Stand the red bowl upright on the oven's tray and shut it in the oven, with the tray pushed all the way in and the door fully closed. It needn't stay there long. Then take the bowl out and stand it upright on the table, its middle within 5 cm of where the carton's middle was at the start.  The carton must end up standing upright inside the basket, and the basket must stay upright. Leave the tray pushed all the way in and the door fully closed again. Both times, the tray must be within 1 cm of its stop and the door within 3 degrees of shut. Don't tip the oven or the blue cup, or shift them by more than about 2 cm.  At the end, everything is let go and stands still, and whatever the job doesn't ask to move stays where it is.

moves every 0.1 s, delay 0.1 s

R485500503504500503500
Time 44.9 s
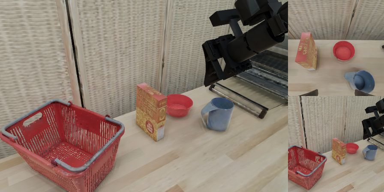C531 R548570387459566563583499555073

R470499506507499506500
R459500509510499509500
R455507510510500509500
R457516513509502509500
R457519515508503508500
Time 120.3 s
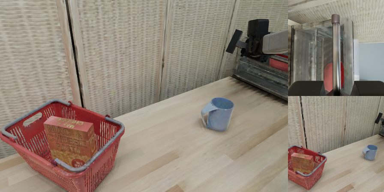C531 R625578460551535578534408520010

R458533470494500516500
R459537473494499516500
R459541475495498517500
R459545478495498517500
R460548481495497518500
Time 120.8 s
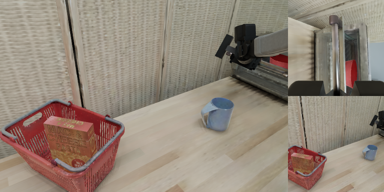C531 R612587452548544576543413523011

R462551484495496519500
R463554487496495520500
R466557489496495520500
R469559491496495519500
R473558493496496517500
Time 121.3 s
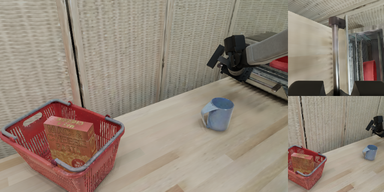C531 R604599448541553575552419529011

R476557495496497516500
R481546498497498514500
R485539500499498513500
R487532501500498512500
R487529501501498511500
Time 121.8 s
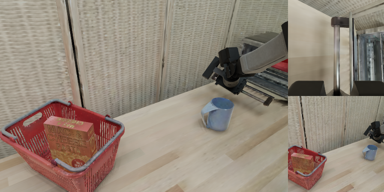C531 R600612446536560571557425535010

R489528501500498510500
R490526500500498509500
R492524499500498508500
R493523499499498507500
R494524498499499506500
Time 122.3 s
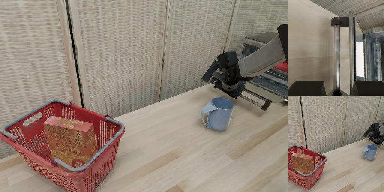C531 R599617446534562570558427536010

R495525497498499506500
R496523497498499506500
R496520497498498505514
R496518497499498505510
R496517497499499505500
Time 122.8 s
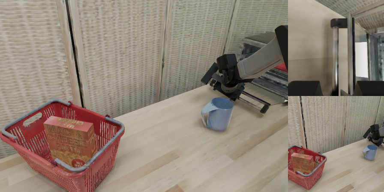C531 R598620445532564570560429538021

R498514498499500504500
R499513497499500504500
R499512497499500503500
R501508498
R502504498
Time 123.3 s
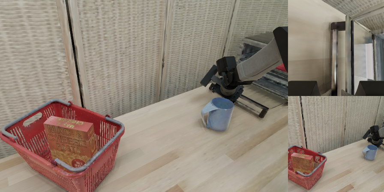C531 R598623445530565570561431539019

R502502498
R501502498
R501501498
R501501498
R501501498
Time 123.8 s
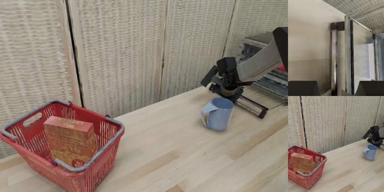C531 R598623445530565570562431538019

R501501498
R501501498
R501501498
R501501498
R501501498
R501501498
R501501498
R496493495501499500500
R491485492502498501500
R486476490504496501500
R481469488504495501500
R476458491507494501500
R470450494509493502500
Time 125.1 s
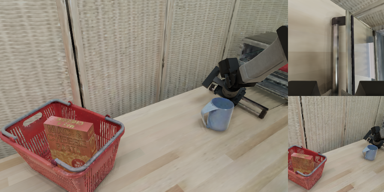C531 R598620441529564571561431538019

R469444494510492502500
R472440494510492501500
R485436498508492499500
R495434501505492497500
R507447511503492495508
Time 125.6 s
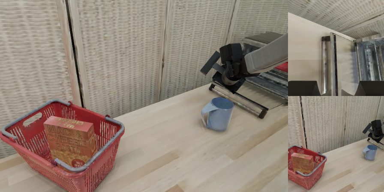C531 R592602440524556579560427533019

R513456523502491494508
R520463530503491494505
R522475533502491494505
R519490535501490494505
R516503538499490494500
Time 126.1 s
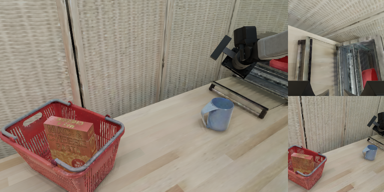C531 R603590449524550583555423531032

R507505531499490495500
R507498534502490495505
R509490538505490495505
R514486546507490495500
R511486538506492496500
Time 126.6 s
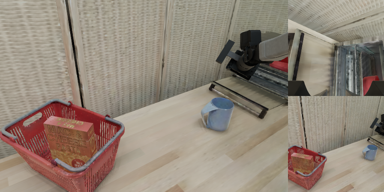C531 R612595460522552583550421536036

R513491531504493496500
R511494525503494497500
R510495525503494497500
R509497521503495497500
R507497516502496497500
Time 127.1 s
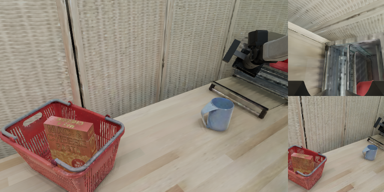C531 R622597466523551583548420536036

R503495513502497498500
R501493512503497498500
R500492511503497498500
R501494510502497499500
R501495510502497499500
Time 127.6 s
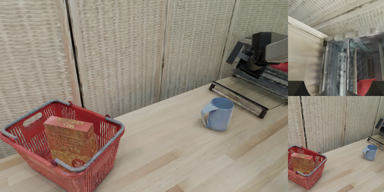C531 R625598466524551582548420536036

R502496510502497499500
R500495511502497498500
R496494511502497498500
R494492512503496498500
R493490512503496498500
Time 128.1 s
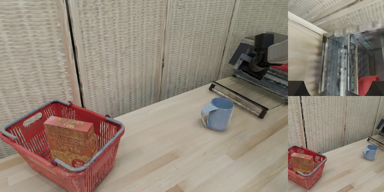C531 R628600466525552582549420536036

R493490512503496498500
R493490512503496498500
R493492510503496499500
R493495506502497499500
R495498503
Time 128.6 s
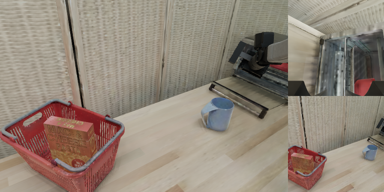C531 R628598468524550583546419535036

R497500502
R498500501
R498500501
hold
R498499500
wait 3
R508503498499502501500
R519507495499504501500
R529507493499506501500
R535507491498507501500
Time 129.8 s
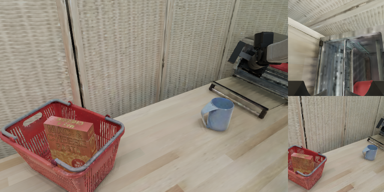C531 R628598469524550584546419535036

R537505489499507501500
R535503490499507500500
R528503491499506500500
R523502492499505501500
R523503491499505501500
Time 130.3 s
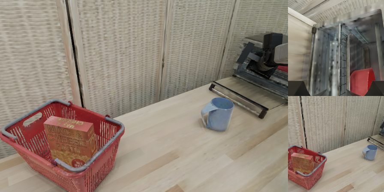C531 R638599466529550582548419532036

R525503491499505501500
R521503492499504501500
R519503492499504500500
R519503492499504500494
R519503492499504501494
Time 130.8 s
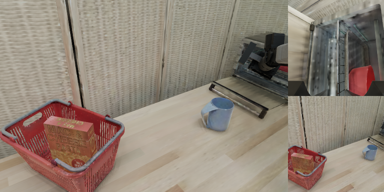C531 R639598466530550582549419532030

R519503492499504501488
R515503493499504501488
R515503493499504500494
R512503494499503500493
R510503495499503500491
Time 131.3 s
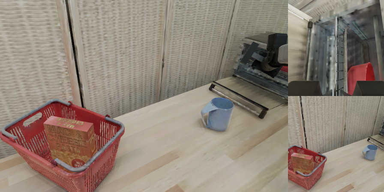C531 R641598466530550581549419532012

R509503495499503500493
R509503495499503500495
R509503495499502500495
R501502490499502500504
R493502485
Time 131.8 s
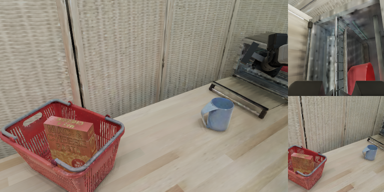C531 R641599466530550582549419531011

R481503478
R470502471498502500500
R460502464496502501500
R458502460495504501500
R469502466495504501500
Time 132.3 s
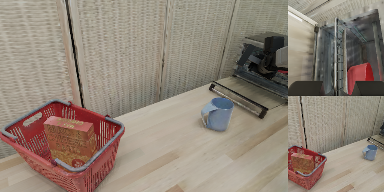C531 R631599459529547583548418530011

R469501467495504501500
R465500466496503501500
R470500468496503501500
R469500467496504501500
R471500469496503501500
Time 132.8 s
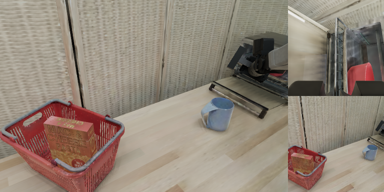C531 R622599454529548583548418531011

R471499468496503501500
R478499472496503501500
R481499474496503501500
R483499475497503501500
R481499474497503501500
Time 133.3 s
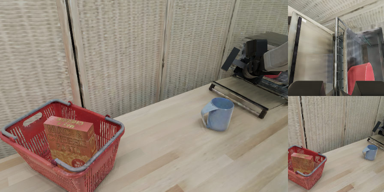C531 R615599450529548583549418531011

R482499475497503500500
R485498477497503500500
R487498478497503500500
R487498478497502501500
R486498477497502501500
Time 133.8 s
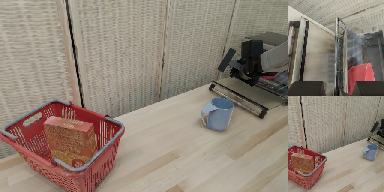C531 R611599447529548583548418531011

R487498478497502501500
R490498480497502500500
R492498481497502500500
R493498482497502500500
R493498482497502500500
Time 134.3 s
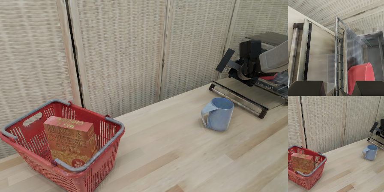C531 R609599446529548583549418531011

R493498482497502500500
R496498484497502500500
R502498488497503499500
R505498492497502498500
R509498494498503497500
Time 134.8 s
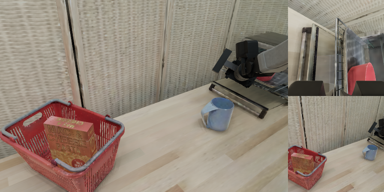C531 R604599443527550582551420532011

R509498495498503497500
R509498495498503497500
R509498495498503497500
R509498495498503497500
R510498495498503497500
R510498495498503497500
R510498495498503497500
R510498495498503497500
R510498495498503497540
R510498495498503497540
R508498499500502498534
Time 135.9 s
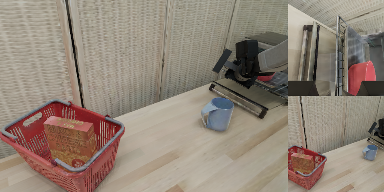C531 R606599440530553579550420534043

R503497506503499500513
R498497510504497501500
R493498511504496502500
R491498511504496502500
R485490507506494502500
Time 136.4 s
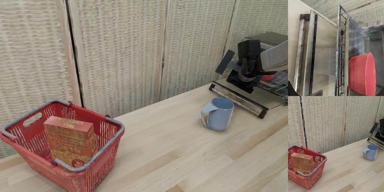C531 R609598440534552578549419533054

R480484503507493503500
R477479497507493502500
R473472495507492502500
R476465499504495509496
R483463501500498515500
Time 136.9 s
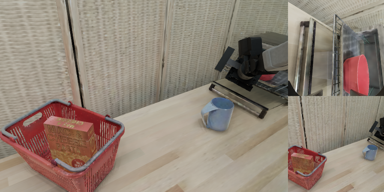C531 R604590438528548583550419530051

R490464502494501520494
R491464501492501524500
R496473498489503525494
R499484496486503526494
R498498499484503526495
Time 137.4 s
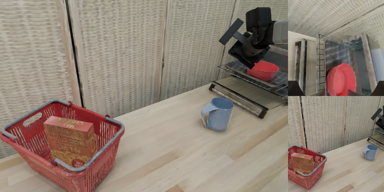C531 R604570442518554582569433528040

R498512505482502526500
R498532510480502525500
R498543509479501524500
R497541506481501521500
R495533505485500518500
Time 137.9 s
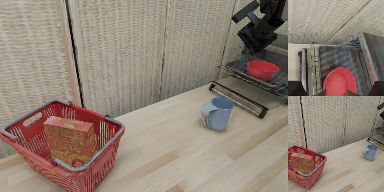C531 R607572449507565575583454532039

R494524504488500516500
R493519504491500514500
R495519505491501512500
R496521505491501511500
R497521505491501511500
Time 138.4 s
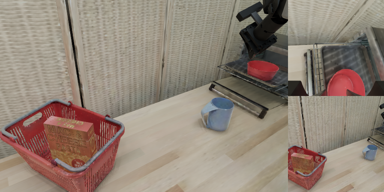C531 R608574452500569572588465534039

R498522503491501510500
R497520501492501509500
R496519499493501507500
R495518498493500506500
R495516499494500505500
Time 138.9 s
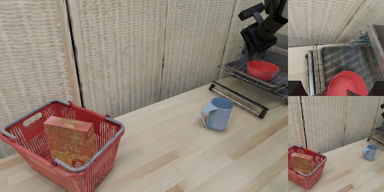C531 R609575453496571570589471534039

R495516500494500504500
R496516500495501504500
R497515499495501503500
R498511498496501503500
R499504499
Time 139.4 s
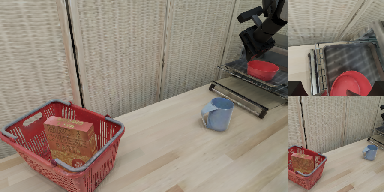C531 R607580453494575566590476535039

hold
R501496501
R501496502
R501497501
R501498501
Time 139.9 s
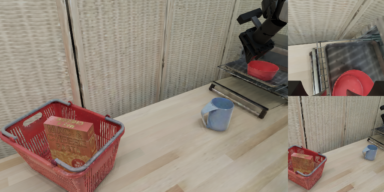C531 R607580453494575566591477535039

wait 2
R500501496501499499500
R500503492501499498500
R500503492
R500492495504499498500
R502486502506499498500
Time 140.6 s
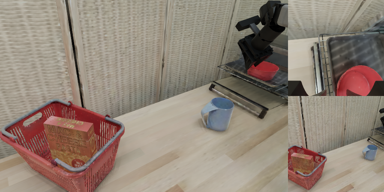C531 R607587450493579561591480536039

R504491504505500498500
R505499503503500498500
R507508503501500498500
R507516503499500498500
R507523503497500499500
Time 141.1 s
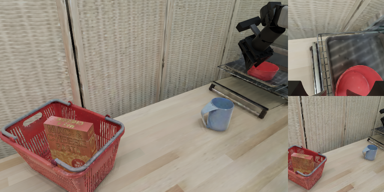C531 R608587450494578562591480535039

R505522504497500499500
R504521503497500499500
R502515503498499499495
R501507503500499498495
R501506503500499498490
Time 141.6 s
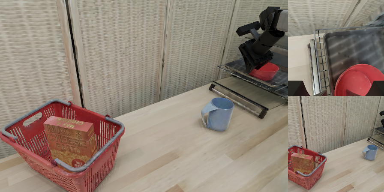C531 R609591451494580559592481535032

R501506503500499498490
R501505502500499498495
R501505502500499498490
R501504501500500499490
R501504500500500499491
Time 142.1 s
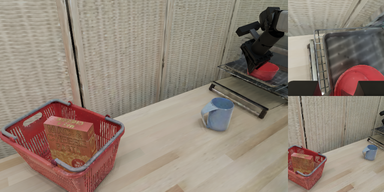C531 R610591451494580560591480536006

R500505499499500499495
R500503499499500500494
R499502498499500500496
R499502498
R499502498
R496491497501499500505
R493480495503499500500
R486472490504497500500
R479465485505496500500
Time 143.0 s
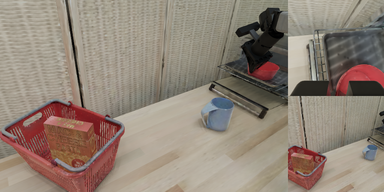C531 R610592451494579560591479536003

R467463478505494500500
R458461475505492500500
R462461479505493500500
R460462480506492501500
R450469474504491504500
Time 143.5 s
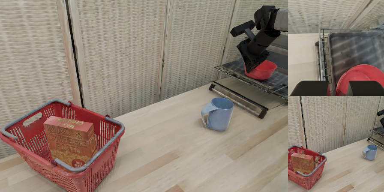C531 R601588445494579560588475541003

R450474472503491504500
R453472475505492505500
R456472477506493505500
R455473478507494505500
R466472485508496505500
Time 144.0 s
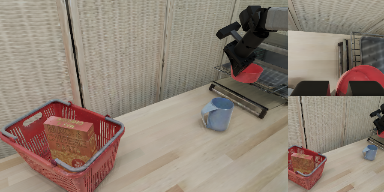C531 R582589434485582556581478554003

R466473486508496505500
R466473485508496505500
R460471482509496505500
R468468488510497505500
R466467489510497505500
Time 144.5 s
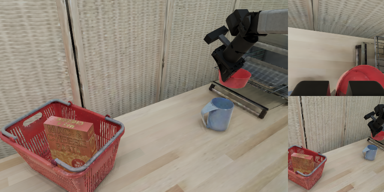C531 R569591427479582553577481560003

R467468489510497505500
R463471484509497504500
R472471487509498504500
R470471487509498504500
R470471487510498504500
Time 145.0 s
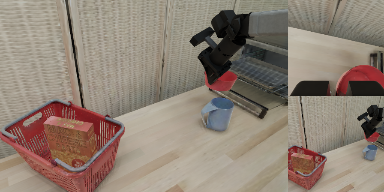C531 R556590421473581552572481566003

R465471484509497504500
R472471488509498505500
R470470488509498505500
R471471487509499505500
R466472484509498505500
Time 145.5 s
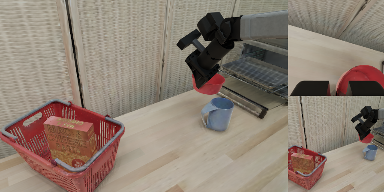C531 R545591415470580552568480570003

R472472487508499506500
R470472487508498506500
R470472487508499506500
R465473484508498506500
R472474487508498506500
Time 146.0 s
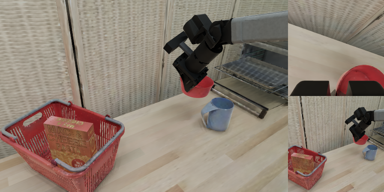C531 R530591407465579550562479576003

R471479487507498506500
R472484488507498506500
R466487485507498506500
R473485489506498506500
R471491489505498506500
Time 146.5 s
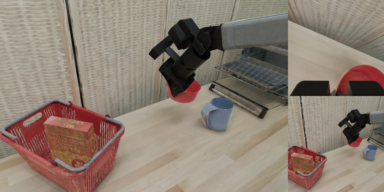C531 R518592400459577549556479580003

R472499492505498506500
R468508489505497505500
R474506492504498504500
R472509491503497505500
R472511493504498505500
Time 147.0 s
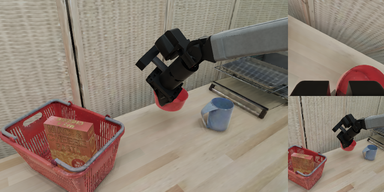C531 R510598395456576547551478583003

R468515491504497506500
R473509493503498505500
R475510494502498504500
R478507499503499504500
R479508499503499504500
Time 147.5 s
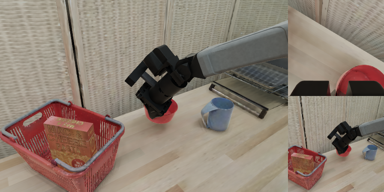C531 R502608391453576545547478586003

R482507497502499503500
R485505497501500502500
R488502500501501502500
R489501501501501502500
R489498502
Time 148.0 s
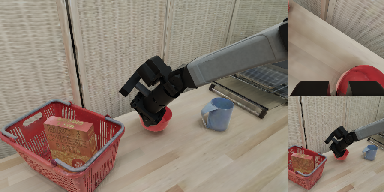C531 R500614389454578543544479587003

R488496502502501502500
R487495502502501503500
R486495502502501503500
R486492503502501503500
R486488504502501504500
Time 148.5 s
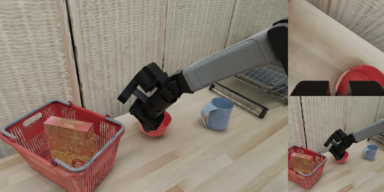C531 R500619388456580540543479588003

R486484505503501505500
R486482506503501505500
R486481506503501505500
R486481506503501505500
R488483504503501505500
